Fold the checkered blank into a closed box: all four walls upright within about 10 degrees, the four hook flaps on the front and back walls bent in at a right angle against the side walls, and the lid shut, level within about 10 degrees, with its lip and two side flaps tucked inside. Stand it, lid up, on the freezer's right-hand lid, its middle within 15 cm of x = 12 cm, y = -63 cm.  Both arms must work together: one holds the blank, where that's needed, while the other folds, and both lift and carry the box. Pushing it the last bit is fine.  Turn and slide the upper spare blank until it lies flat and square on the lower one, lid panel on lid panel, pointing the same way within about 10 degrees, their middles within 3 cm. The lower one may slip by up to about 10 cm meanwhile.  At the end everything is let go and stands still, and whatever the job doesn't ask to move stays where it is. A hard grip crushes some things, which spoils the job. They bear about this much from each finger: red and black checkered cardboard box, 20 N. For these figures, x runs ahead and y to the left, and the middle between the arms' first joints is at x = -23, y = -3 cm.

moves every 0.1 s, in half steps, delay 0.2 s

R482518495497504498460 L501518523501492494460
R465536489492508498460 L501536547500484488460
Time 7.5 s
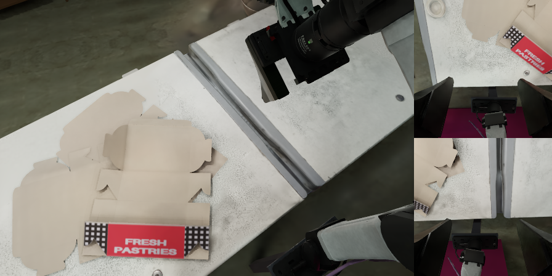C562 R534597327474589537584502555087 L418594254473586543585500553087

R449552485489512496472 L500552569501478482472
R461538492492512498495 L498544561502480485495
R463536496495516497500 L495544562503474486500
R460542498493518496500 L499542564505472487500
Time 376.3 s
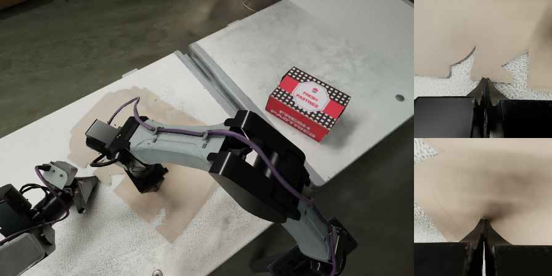C562 R466672302489599509577503563000 L428671311544532584588501453000

R497504469489498496500 L513508498
R497504469489498496500 L511506497
R497484469488498498540 L502502488497504496540
R497464469488496498540 L493496476497504496540
R513424477489496496540 L488458456497502496540
R531384494493498496540 L479422440497498496540
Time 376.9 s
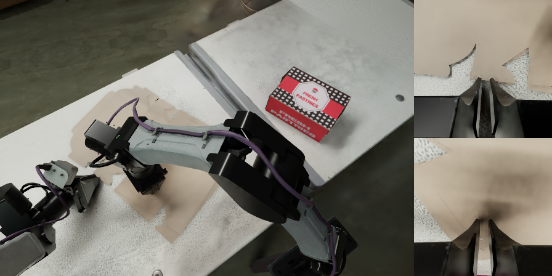C562 R465671301488599507577505563024 L429670311544532584588501453025

R548374504499500502540 L477406423494484499540
R566372509502502508524 L472394418495472504524
R579376514507502513507 L472398418495462509507
R587388517509500512500 L469410421491456509500
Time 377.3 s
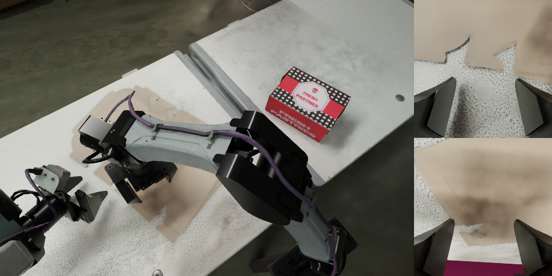C562 R467664300490599506578504563082 L429665303544536582589494455082

R585402516510498510500 L463418418490450506500
R582410514512498511500 L460422416488448505500
R581410515514498512500 L461424414488448505500
R582408518516498513500 L463424415485448506500
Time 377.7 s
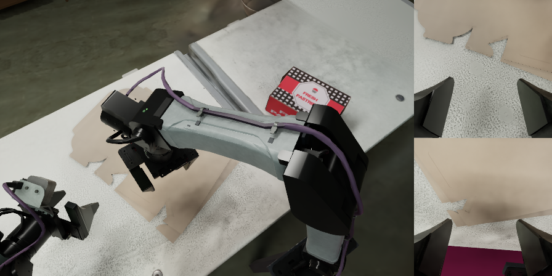C562 R478651304483598510579507560085 L428653291527542587596495472086

R580408522517498514500 L466430413485446506500
R582410521516498512500 L469434407485446503500
R584414517516498512500 L470438403483444502500
R585416516515498511500 L471440401483444502500
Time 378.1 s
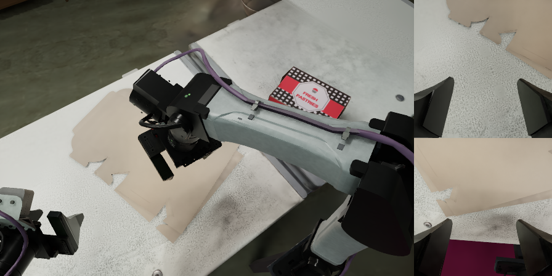C562 R489641307477596517580509559085 L425642281506549587600498494086

R564436504510496506500 L474454428489458503500
R540454495507494504500 L474460456495472504500
R522472485502492501500 L473466478502482505500
R518478485500492500500 L475466488507486508500
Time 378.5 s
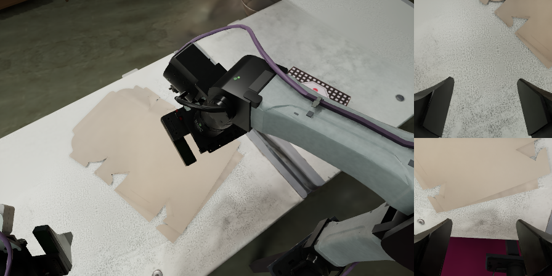C562 R499633312473593524582509557085 L424637269490558581599497514086

R515474485502494501500 L472460493510490510500
R513474484502494501500 L472458496512490511500
R511474488503496504500 L478458499511494513500
R507478492 L486464504510496510500
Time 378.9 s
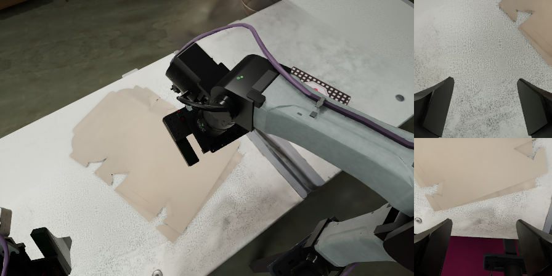C562 R500632312474594524581508558085 L423638267488560579598495519086

R502486497 L491478504505498507500
R498496499 L494492503
R496498503 L494496503
R495498502 L496498503
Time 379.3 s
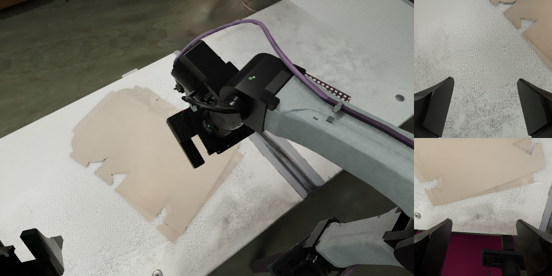C562 R502630310473593524580508559085 L422633267483557581598499521086

R495498502 L496498503
R495498502 L496498503
R495498502
R495498502
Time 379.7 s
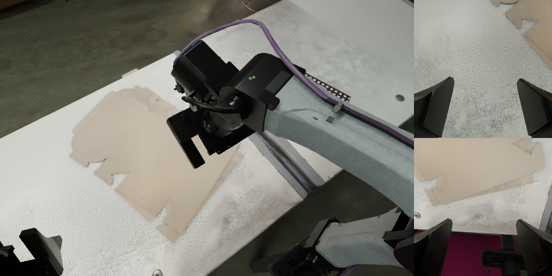C562 R502630310473593524580508559085 L421633267483556581598499521086

R496498503
R495498504
R496498503
R496498503
hold
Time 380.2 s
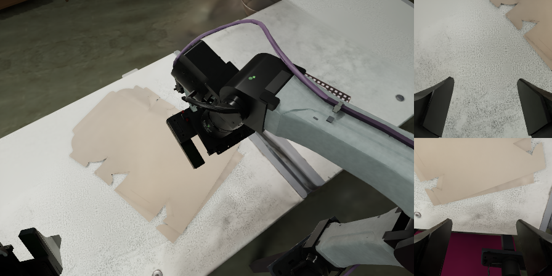C562 R502629310472593524580509559085 L421633267482556581598500521086

hold
hold
hold
hold
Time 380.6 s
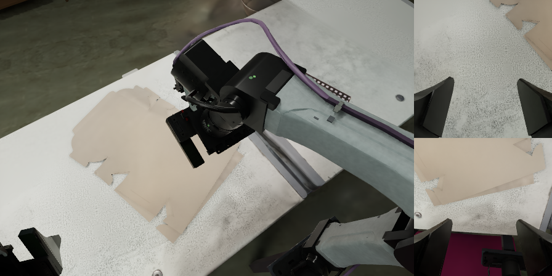C562 R502629310472593524580509559085 L421633267482556581598500521086

hold
hold
hold
hold
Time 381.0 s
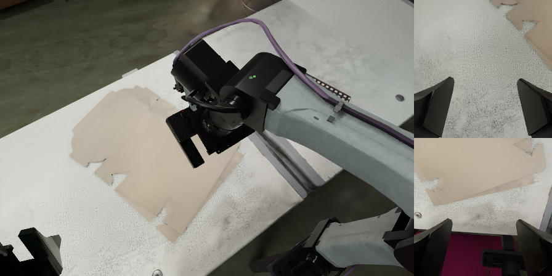C562 R502629310472593524580509559085 L421633267482556581598500521086

hold
hold
hold
hold
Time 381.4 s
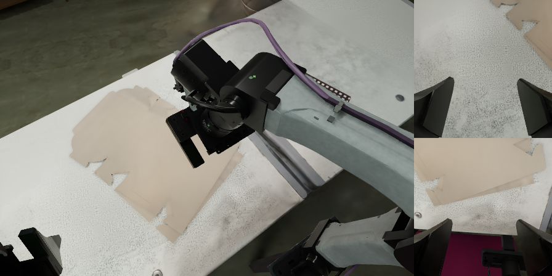C562 R502629310472593524580509559085 L421633267482556581598500521086

done
